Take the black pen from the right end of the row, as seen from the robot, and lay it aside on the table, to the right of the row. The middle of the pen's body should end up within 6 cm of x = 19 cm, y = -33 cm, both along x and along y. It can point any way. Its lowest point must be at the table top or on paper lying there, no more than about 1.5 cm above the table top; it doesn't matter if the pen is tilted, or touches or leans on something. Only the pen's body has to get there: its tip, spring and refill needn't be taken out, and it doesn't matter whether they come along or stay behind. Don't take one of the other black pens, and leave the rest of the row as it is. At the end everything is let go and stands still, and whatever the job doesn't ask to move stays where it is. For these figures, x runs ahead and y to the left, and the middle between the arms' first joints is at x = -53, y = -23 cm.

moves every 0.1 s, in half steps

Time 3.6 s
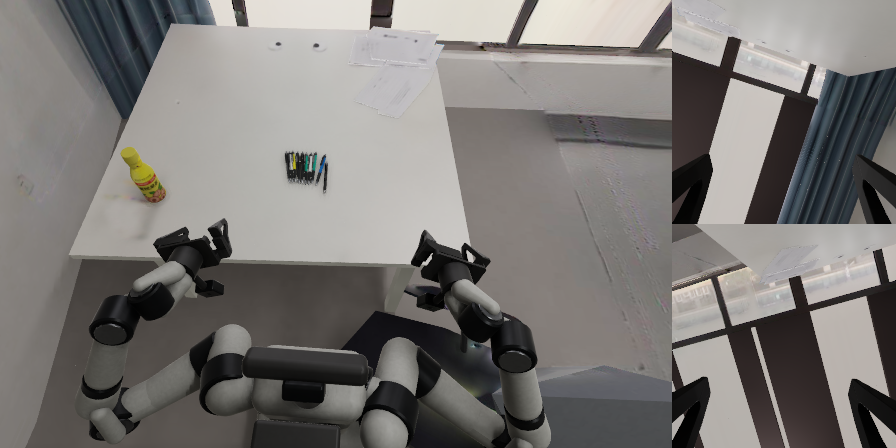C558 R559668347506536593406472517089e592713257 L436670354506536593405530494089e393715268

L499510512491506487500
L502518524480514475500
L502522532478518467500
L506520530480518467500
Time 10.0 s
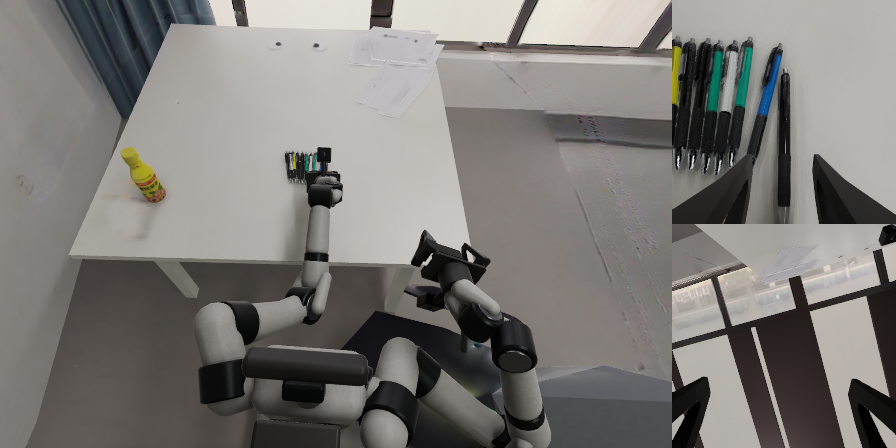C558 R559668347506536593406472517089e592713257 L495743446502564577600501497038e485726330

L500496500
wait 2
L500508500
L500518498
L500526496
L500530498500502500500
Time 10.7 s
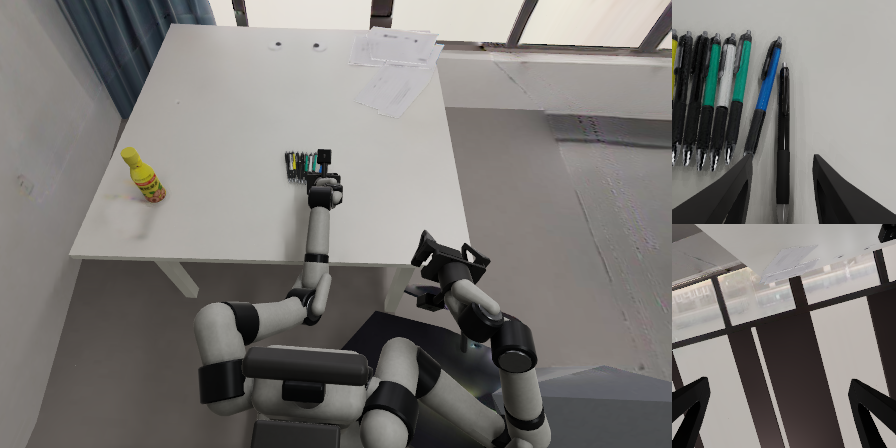C558 R559668347506536593406472517089e592713257 L496745445502564577600500498038e485726330

L502524500
L502518502
L502520500e484514497
L500524500e484514497
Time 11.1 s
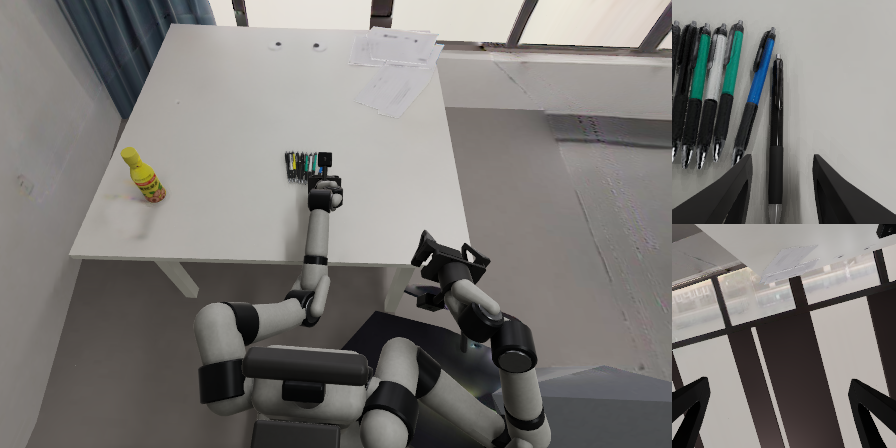C558 R559668347506536593406472517089e592713257 L497748445504564577600499497038e484728329

L494522500
L496514502
L498514502
L498516500500500502462
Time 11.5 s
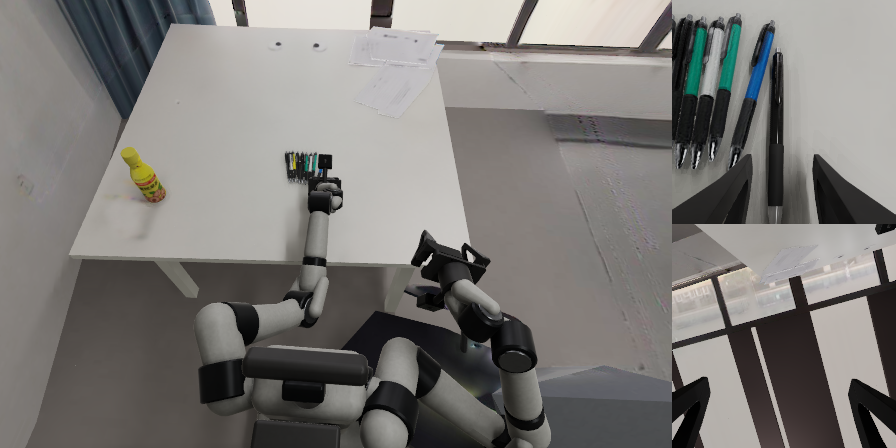C558 R559668347506536593406472517089e592713257 L497750445503564577600499496038e483729329

L496512500500500502462
L496506500502500502476
L496506500
L496506500
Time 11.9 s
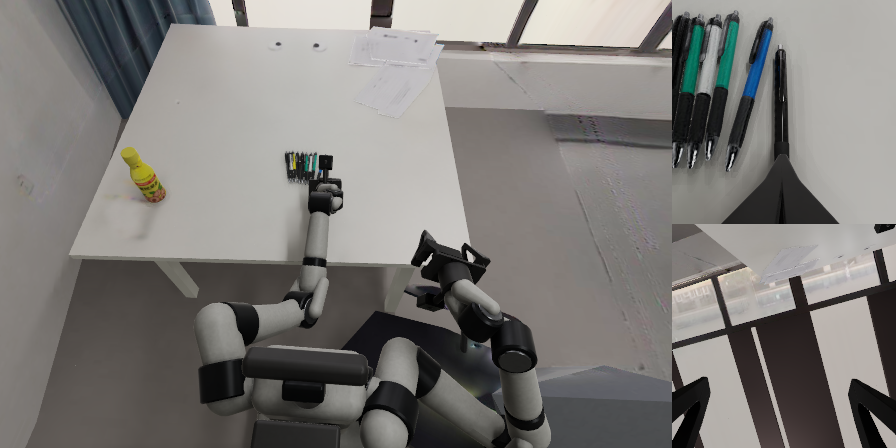C558 R559668347506536593406472517089e592713257 L497751445503564577600499496000e483729329

L494508500
L494506500
L496506498
L498506498
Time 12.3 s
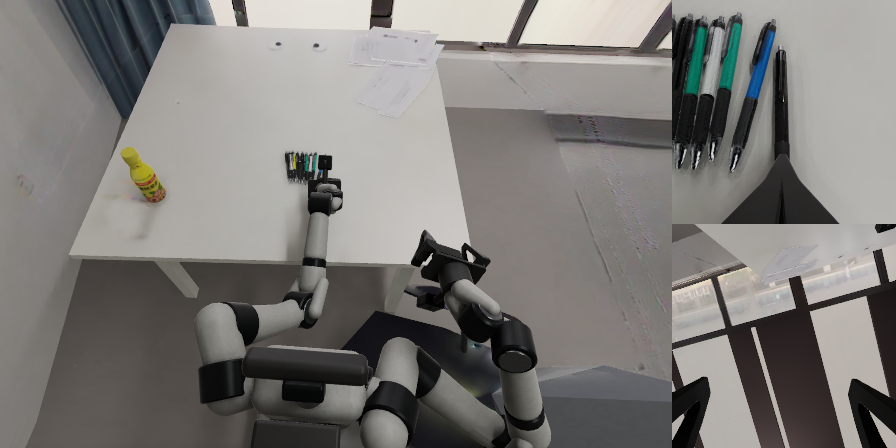C558 R559668347506536593406472517089e592713257 L496751445503563578600500496000e483729329

L498506500
L500504500
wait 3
L500502500498500500531
L500502498498500498531
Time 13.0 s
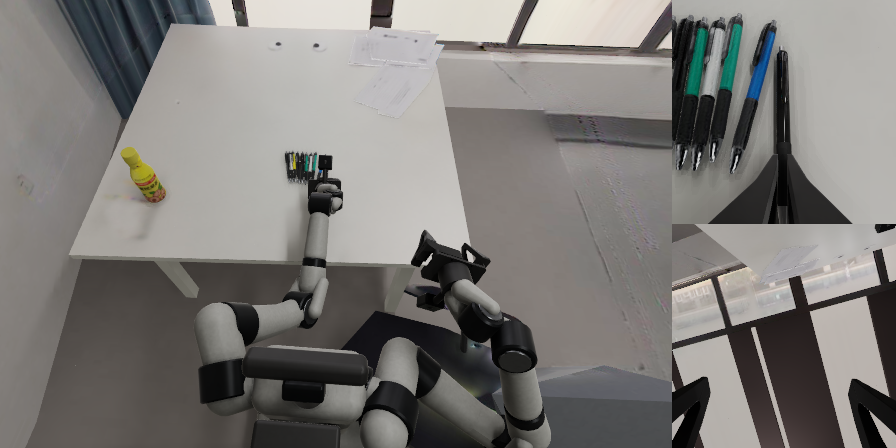C558 R559668347506536593406472517089e592713257 L496751445503563577600500496015e483729328

L500502498500500498525
L502494500502500498506
L502488504
L502488504
L504490502
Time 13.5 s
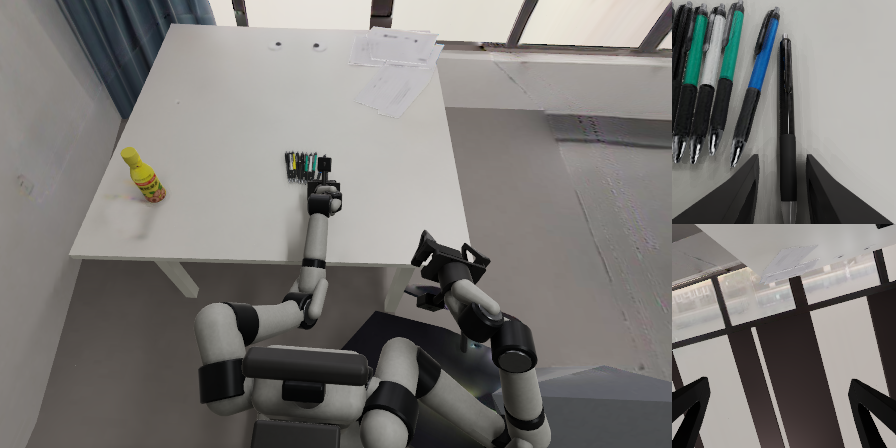C558 R559668347506536593406472517089e592713257 L496753445502564577600500497029e483730328

L504492502
L504496502
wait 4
L504502502
L506504506
L504508506
